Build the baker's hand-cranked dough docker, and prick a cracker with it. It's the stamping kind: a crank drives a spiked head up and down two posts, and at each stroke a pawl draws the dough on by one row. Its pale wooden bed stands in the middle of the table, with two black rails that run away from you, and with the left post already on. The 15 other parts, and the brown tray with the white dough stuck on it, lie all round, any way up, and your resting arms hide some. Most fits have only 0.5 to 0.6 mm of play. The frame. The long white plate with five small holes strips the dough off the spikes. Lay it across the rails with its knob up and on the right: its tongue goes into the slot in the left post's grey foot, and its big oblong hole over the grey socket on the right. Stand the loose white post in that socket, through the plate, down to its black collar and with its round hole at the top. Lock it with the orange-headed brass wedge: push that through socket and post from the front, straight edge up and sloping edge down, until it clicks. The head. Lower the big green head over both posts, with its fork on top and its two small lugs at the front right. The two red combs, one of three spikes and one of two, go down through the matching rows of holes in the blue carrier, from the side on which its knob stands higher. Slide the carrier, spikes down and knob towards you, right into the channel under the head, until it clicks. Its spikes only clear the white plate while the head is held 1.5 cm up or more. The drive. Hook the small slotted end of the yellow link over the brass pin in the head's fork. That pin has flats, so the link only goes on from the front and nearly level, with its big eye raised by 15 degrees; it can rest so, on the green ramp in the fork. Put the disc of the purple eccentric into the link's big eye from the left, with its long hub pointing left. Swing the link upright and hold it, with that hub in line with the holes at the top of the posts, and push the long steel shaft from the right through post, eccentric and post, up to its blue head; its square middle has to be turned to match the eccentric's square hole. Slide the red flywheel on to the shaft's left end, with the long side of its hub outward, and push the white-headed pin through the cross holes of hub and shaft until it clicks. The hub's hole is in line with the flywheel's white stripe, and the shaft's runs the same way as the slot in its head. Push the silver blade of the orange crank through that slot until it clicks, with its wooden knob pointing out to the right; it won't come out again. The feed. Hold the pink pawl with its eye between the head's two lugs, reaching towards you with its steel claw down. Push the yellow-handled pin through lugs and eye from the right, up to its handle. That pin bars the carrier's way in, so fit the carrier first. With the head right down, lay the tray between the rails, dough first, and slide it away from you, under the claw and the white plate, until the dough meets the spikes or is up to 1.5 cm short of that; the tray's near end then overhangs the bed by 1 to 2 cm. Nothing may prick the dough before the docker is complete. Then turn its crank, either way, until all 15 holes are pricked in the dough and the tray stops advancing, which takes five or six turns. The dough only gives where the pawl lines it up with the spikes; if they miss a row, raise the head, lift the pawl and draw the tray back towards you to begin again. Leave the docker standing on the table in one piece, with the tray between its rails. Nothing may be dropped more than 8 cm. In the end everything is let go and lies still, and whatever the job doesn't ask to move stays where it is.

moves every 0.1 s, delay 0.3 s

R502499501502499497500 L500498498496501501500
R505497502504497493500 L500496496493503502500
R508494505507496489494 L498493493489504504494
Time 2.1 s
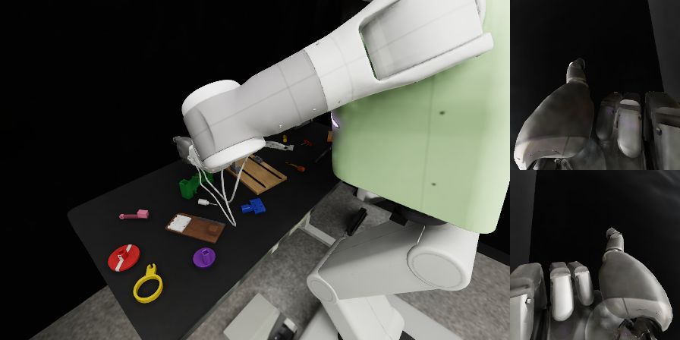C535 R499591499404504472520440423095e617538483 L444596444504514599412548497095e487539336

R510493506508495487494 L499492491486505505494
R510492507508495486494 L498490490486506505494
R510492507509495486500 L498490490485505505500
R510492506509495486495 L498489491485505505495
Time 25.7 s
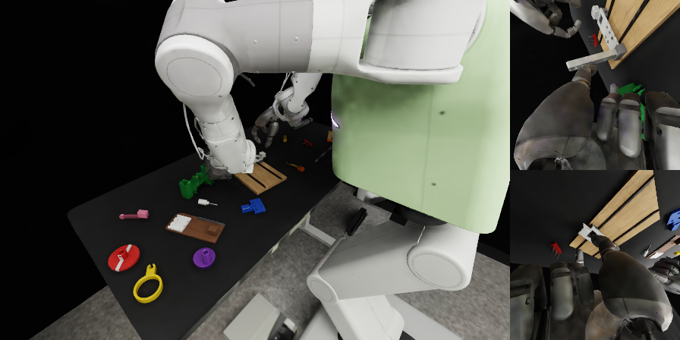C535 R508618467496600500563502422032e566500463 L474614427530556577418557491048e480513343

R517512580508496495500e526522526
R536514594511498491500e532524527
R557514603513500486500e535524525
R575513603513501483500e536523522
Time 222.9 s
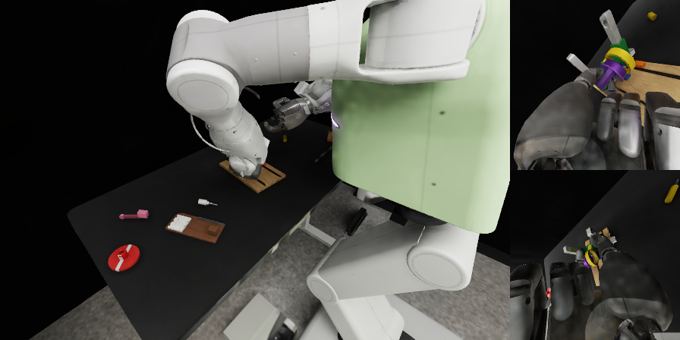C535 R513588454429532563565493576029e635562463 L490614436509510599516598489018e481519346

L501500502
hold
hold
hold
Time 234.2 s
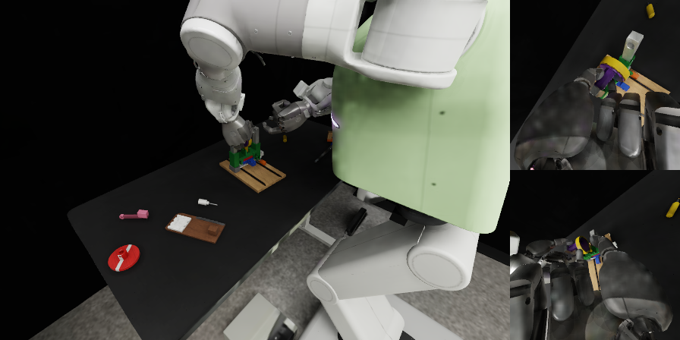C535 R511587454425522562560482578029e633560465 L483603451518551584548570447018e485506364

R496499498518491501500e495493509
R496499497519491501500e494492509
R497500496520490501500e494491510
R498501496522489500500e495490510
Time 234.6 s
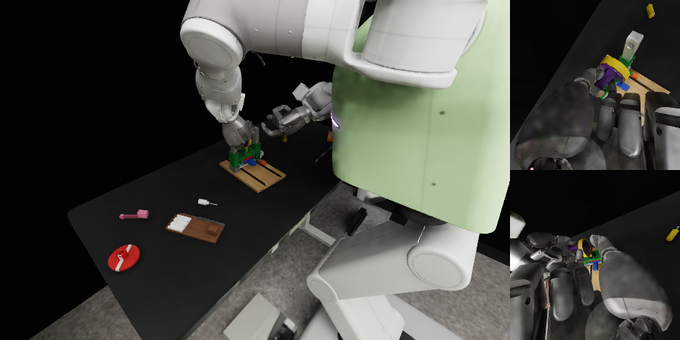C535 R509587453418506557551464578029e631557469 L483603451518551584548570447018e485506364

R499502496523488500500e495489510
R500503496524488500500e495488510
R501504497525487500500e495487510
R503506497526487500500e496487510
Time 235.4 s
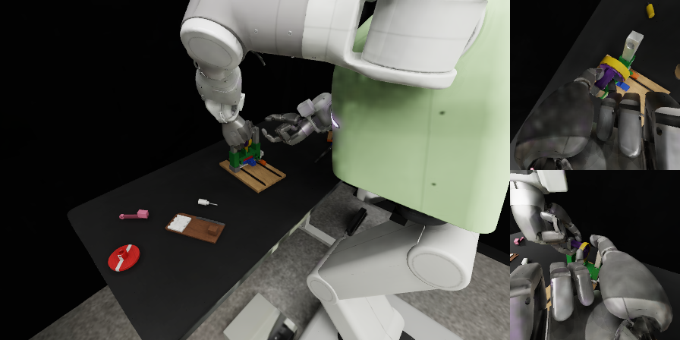C535 R509590449404478516527417548029e627548477 L483603451518551584548570447018e485506364

R514515504528486498500e499484509
R516517507528486497500e499483508
R517518509529485496500e500483508
R519519512529485496500e501483507
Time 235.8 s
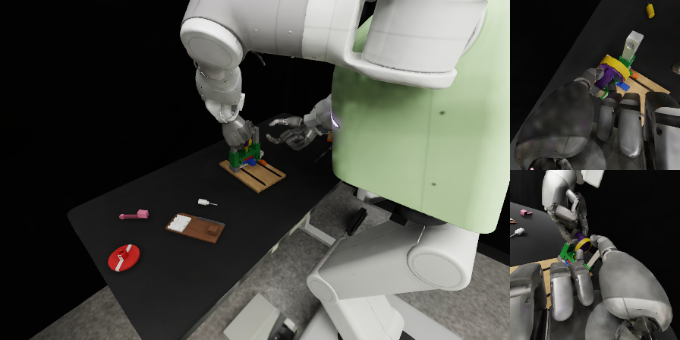C535 R513596448403480484518403514029e626541481 L483603451518551584548570447018e485506364

R521520515528485496500e501483507
R523519517528486496500e502483506
R525519520528486495500e503483505
R527519522528486495500e504483505
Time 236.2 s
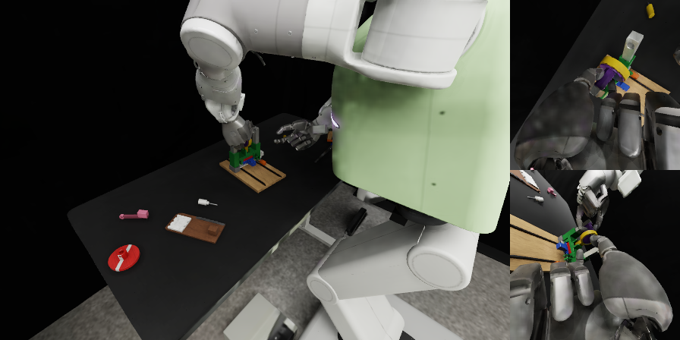C535 R522604452410499457514404474029e626534484 L483603451518551584548570447018e485506364

R528517525527486495500e505483504
R530516526526486495500e505483504
R531515527525486495500e505484503
R531513527524486495500e506485502
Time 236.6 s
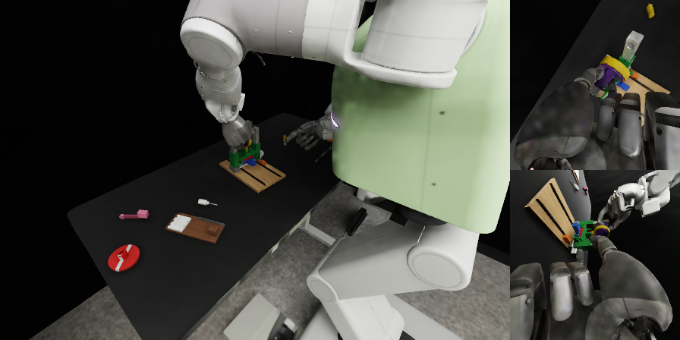C535 R533613460422527443518422439029e627527487 L483603451518551584548570447018e485506364

R531511528523487495500e507486502
R532509528522487495500e507486501
R532508527521487495500e507487501
R532507526520487495500e507488500
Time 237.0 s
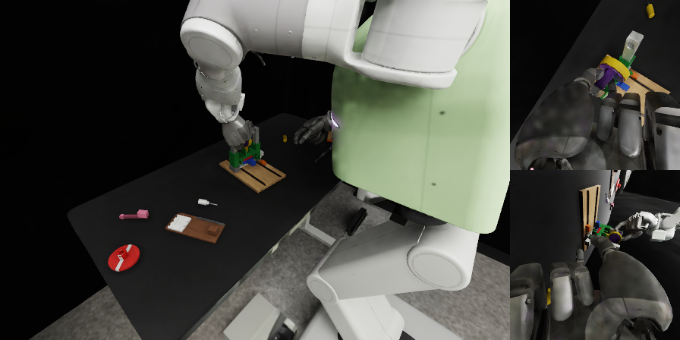C535 R547620471438554443528448419029e630520488 L483603451518551584548570447018e485506364

R532506525519488495500e507489500
R531504523517488496500e507489499
R530503521515488496500e507490499
R529502519514489496500e507491499
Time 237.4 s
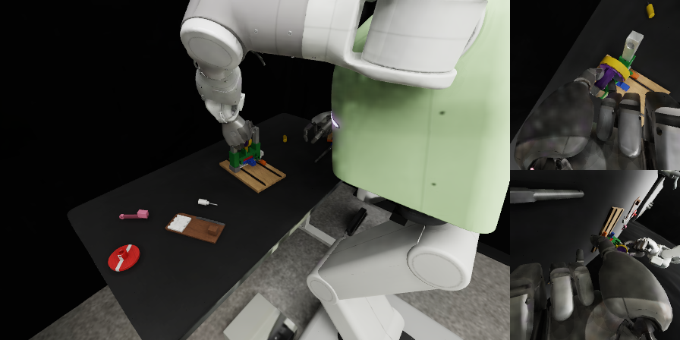C535 R562624483454575453543472414029e633515488 L483603451518551584548570447018e485506364

R528502518514490496500e507491499
R527501516512490496500e507492498
R525500513510490496500e507493498
R523500511510491496500e506494498
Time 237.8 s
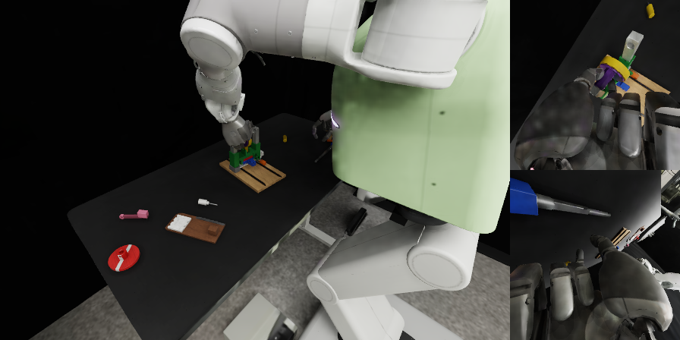C535 R575625491467588465557488419029e635511488 L483603451518551584548570447018e485506364

R522500510509492497500e506495498
R519500509507492498500e505496499
R517500507506493497500e504496499
R515500505505494497500e504496499
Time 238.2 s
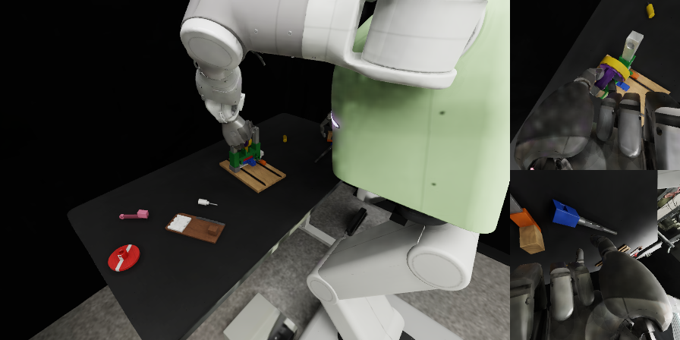C535 R586626497477594475568497427029e638508487 L483603451518551584548570447018e485506364

R512500504504495499500e504498499
R510500503503497499500e503498499
R508500502502498499500e502498499
R504500502e501499500
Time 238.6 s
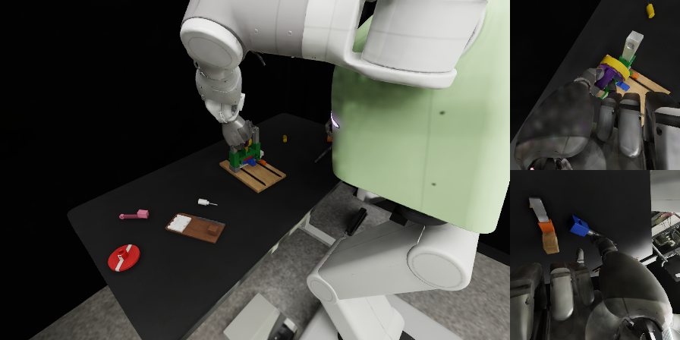C535 R593626500483597481575500434029e640506486 L483603451518551584548570447018e485506364

R502500500e501500500
hold
hold
hold
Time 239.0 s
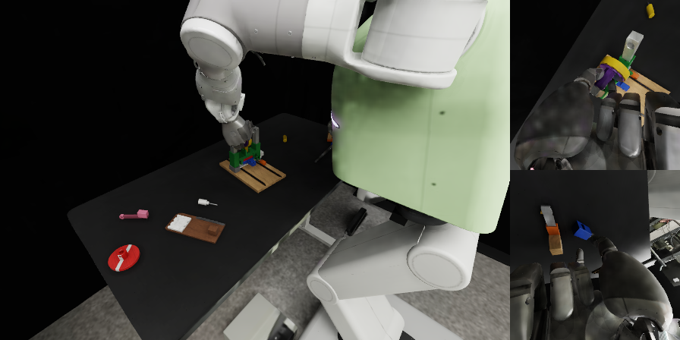C535 R595626500484597483576501435029e640506486 L483603451518551584548570447018e485506364

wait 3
R500506500500499500508
R499511499500499500508
R499513497
R499514498e504514499
R500514497e506515498
R503515497
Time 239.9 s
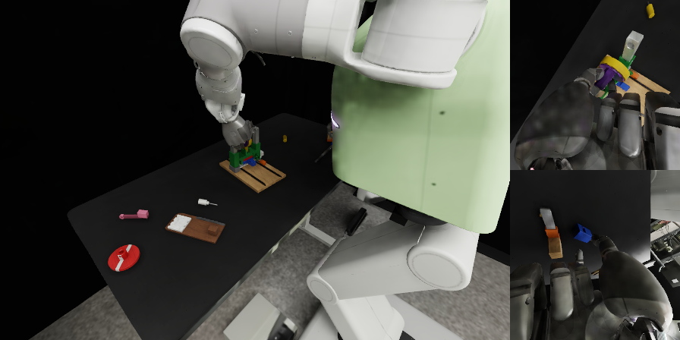C535 R595629500484597483577502436035e639509487 L483603451518551584548570447018e485506364

R500510498
R500507498
R499507499e504508498
R499506499e508507497
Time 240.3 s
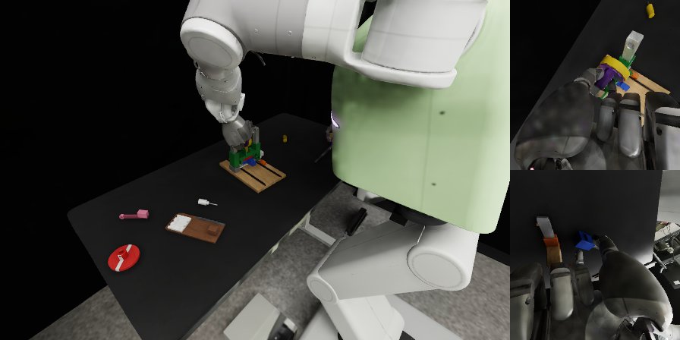C535 R595634500484597483577502436035e639514487 L483603451518551584548570447018e485506364

R503505499
R500502498500501500490
R497501498500501500490
R497501499500500500486
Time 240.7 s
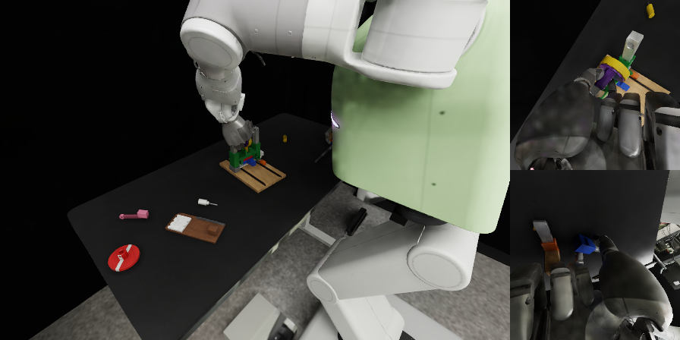C535 R594637499484597483577501436035e640517486 L483603451518551584548570447018e485506364

R497501499500500500490e506503498
R498501499500500500482e507502498
R502501499500500500483
R501500500500500500483
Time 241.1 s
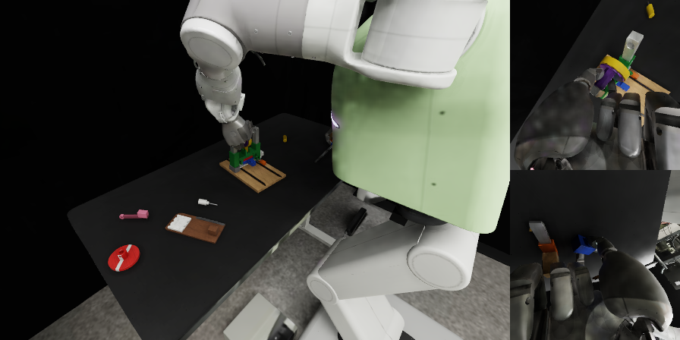C535 R593637499484597483577502436021e640517486 L483603451518551584548570447018e485506364

R501500500500500499483
hold
hold
hold
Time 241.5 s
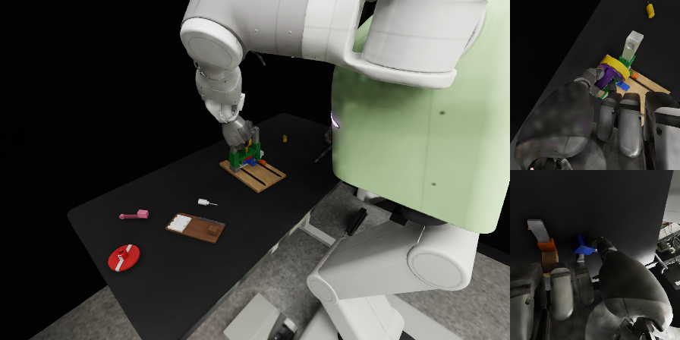C535 R593637499484597484577502436020e641518486 L483603451518551584548570447018e485506364

R500489499
R500477499
R497463506
R495454509
R491461512
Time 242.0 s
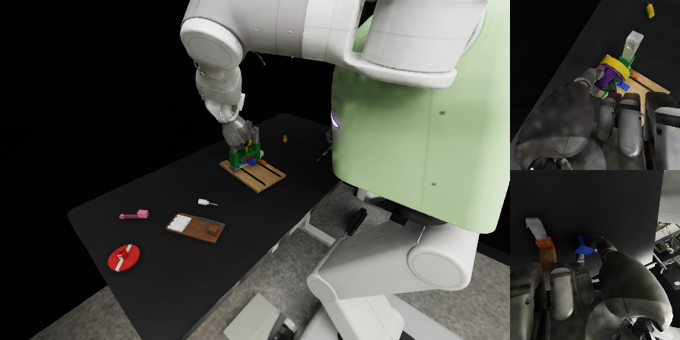C535 R594634498485597483577501436020e645516484 L483603451518551584548570447018e485506364

R490472513
R494486507
R498496502
hold
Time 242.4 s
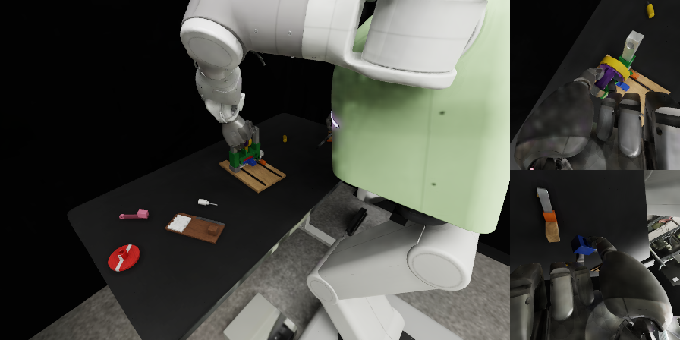C535 R592619501485598483577501436020e663512475 L483603451518551584548570447018e485506364

hold
hold
hold
R499500501e499499501
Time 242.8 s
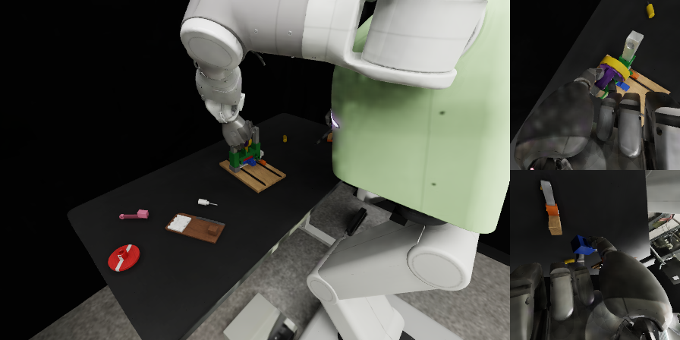C535 R591617502485597484577501436020e666514472 L483603451518551584548570447018e485506364

R499500502499501501490e497499502
R497499504499503501490e496498504
R497500505499504500490e493496506
R496501506498505500490e491496507
R496503507497506500490e488495509
R494502510497508500490e486494511
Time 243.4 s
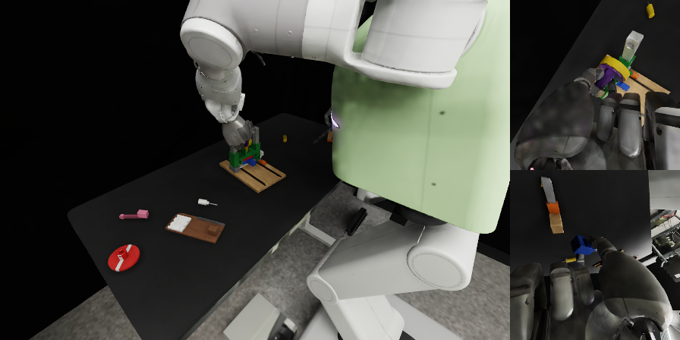C535 R590616504483597483575501434020e665513474 L483603451518551584548570447018e485506364

R492500514498509500490e484493511
R492500516498509500490e482493511
R492502516498511499490e480493512
R491503517498512499490e478494512
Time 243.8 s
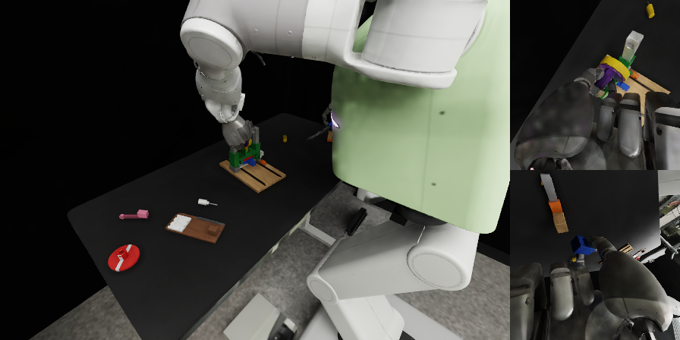C535 R588617507481596481567498426020e659511477 L483603451518551584548570447018e485506364

R491503519498512499490e476494512
R491504520498514498490e473494512
R491505521499515498490e471495511
R490505522500515498490e470496510
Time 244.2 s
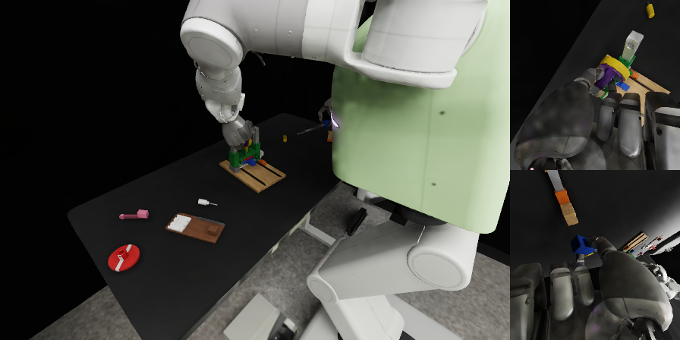C535 R584617515478596481553495415020e651508482 L483603451518551584548570447018e485506364

R490505522500515498490e469497509
R490505522501516498490e467497508
R490505522501517498490e466498506
R489505521501516497490e465500504
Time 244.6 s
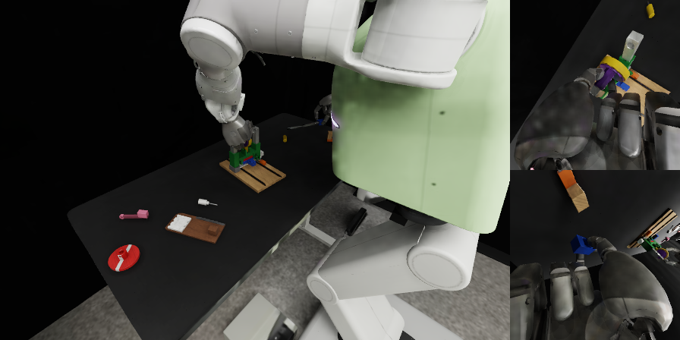C535 R579619524476596485531492405020e638506487 L483603451518551584548570447018e485506364

R489505519502516497490e464501503
R489505517503517498490e464502501
R489505515503517498490e464503499
R489505512502517498490e465504497
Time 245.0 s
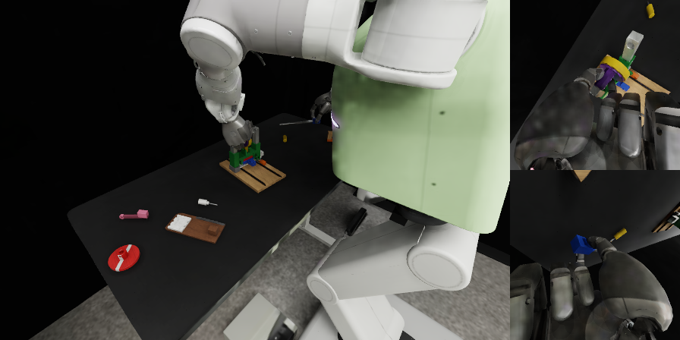C535 R575622533476597492504493400020e624506489 L483603451518551584548570447018e485506364

R488504509503516498490e466504495
R488504507503515498490e466505493
R488504504503516499490e467506492
R487504501503515499490e469507490
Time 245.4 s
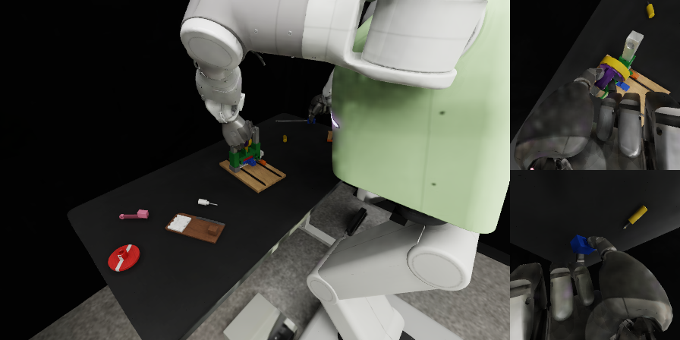C535 R570624539477597502477496403020e609508488 L483603451518551584548570447018e485506364

R487505498502514499490e470507489
R487504495502514500490e472507488
R488504493502513500490e474506488
R488504491502512500490e476507487
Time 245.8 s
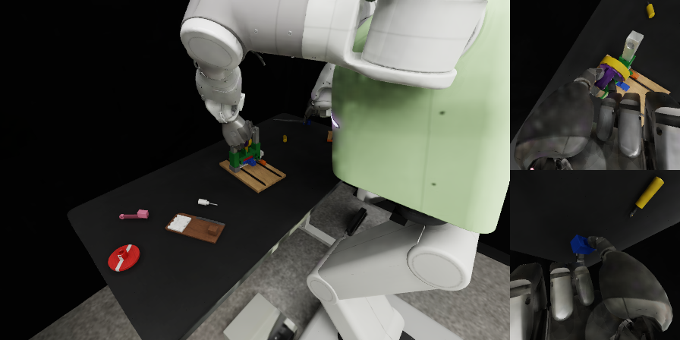C535 R565627540480597510454500411020e595510484 L483603451518551584548570447018e485506364

R489504489501512500490e478506487
R490504489501511500490e481506488
R490504489501509500490e483506488
R491504489501508500490e485505489
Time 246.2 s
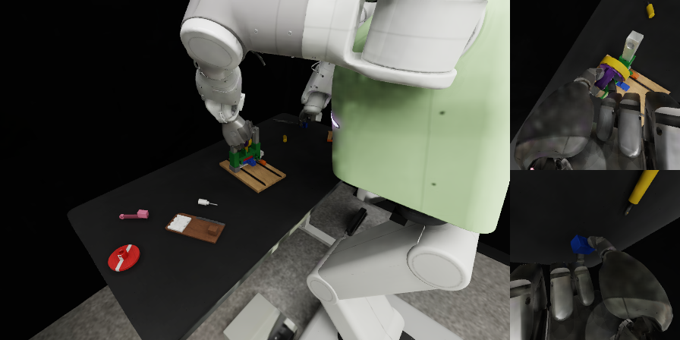C535 R560629535482597516436501423020e584513479 L483603451518551584548570447018e485506364

R492502490501507500490e487504490
R494502491500506500490e489502491
R495501493500505500490e492502493
R496500495501504500490e494501495
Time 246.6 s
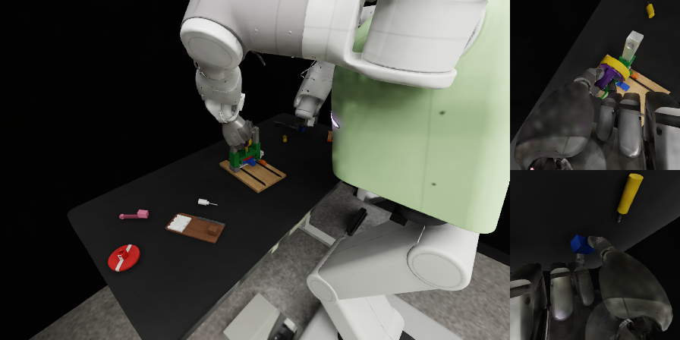C535 R556631530484597518426501433020e577516474 L483603451518551584548570447018e485506364

R498499498e497500497
Re499499499
R500498502
R499498503
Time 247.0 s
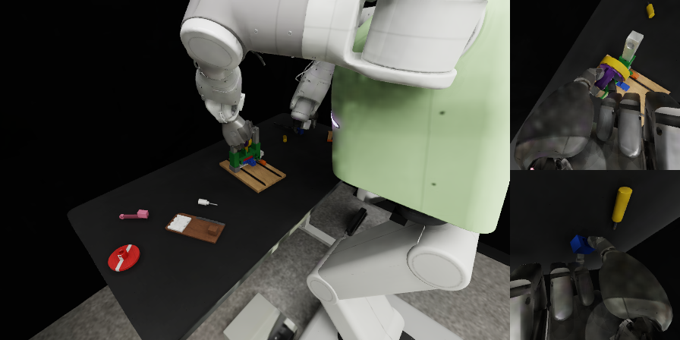C535 R554633526485597519422500438020e574517472 L483603451518551584548570447018e485506364

R499498503
hold
hold
hold
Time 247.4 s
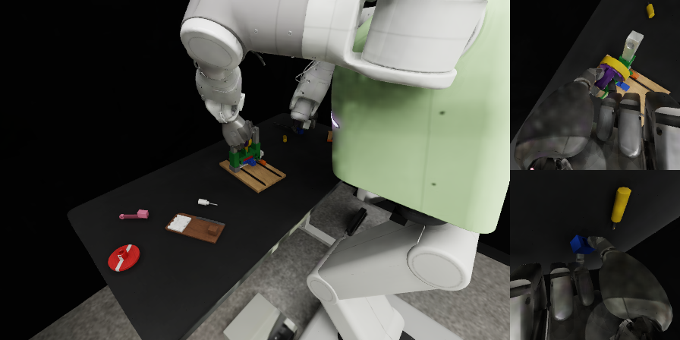C535 R554632526485597520421500438020e574517472 L483603451518551584548570447018e485506364

R500501501501500501490
R500503501
R500504500502499501490
R500504500502499502490e494504494
R500504501e493503493
R497503500502499501490
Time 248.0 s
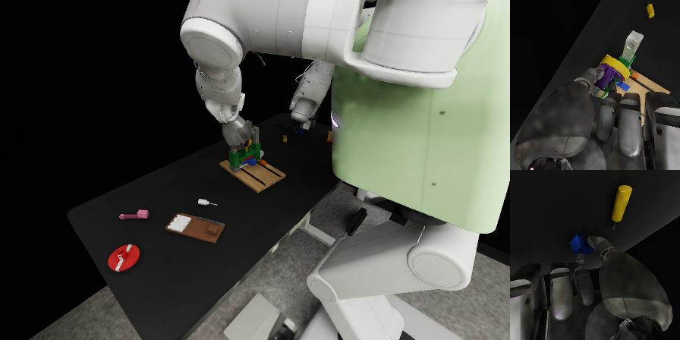C535 R554633527484596521422501438020e574518471 L483603451518551584548570447018e485506364

R500503500502499502490
R500503500
R500503501e495504494
R500503500e493505493
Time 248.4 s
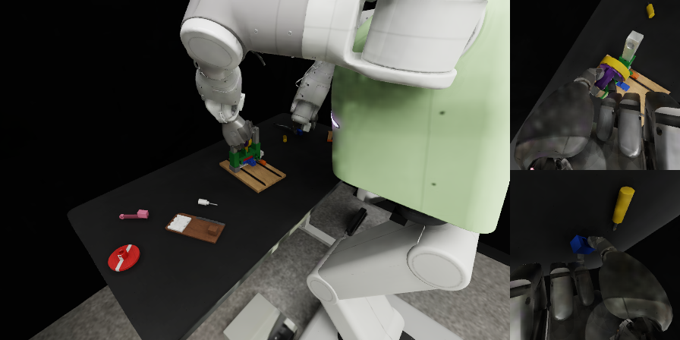C535 R553634527482596523422500437020e572520470 L483603451518551584548570447018e485506364

R498504499
R499504500
R500503500
R500503500
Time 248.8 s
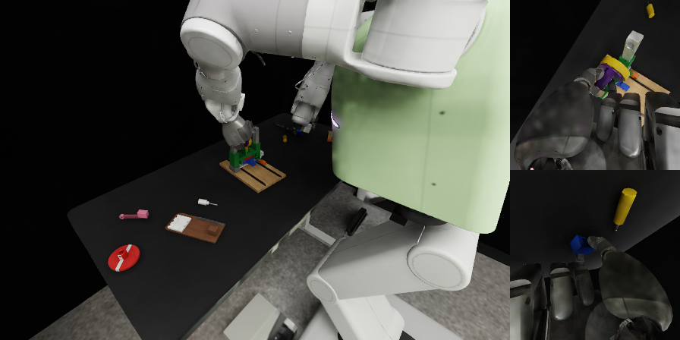C535 R554636527481595523422500437020e571521469 L483603451518551584548570447018e485506364

R501504499
R501504499
R500502500e496504495
Re496502495
